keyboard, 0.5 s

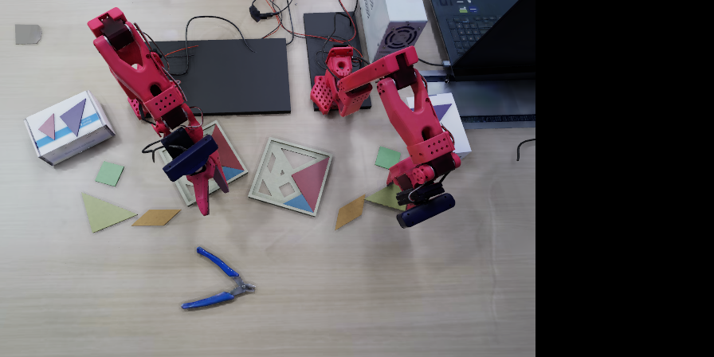R -76 576 182, 43 72 -55, 13 55 83, 86. L 243 602 195, -4 99 13, -46 -14 88, 55. Camera 622, 1 94 34, 100 -1 0

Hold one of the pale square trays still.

R> d17 f6 s1 i7 e7 l7 x16 L> a61 r23 w2 k2 e11 l1 x4
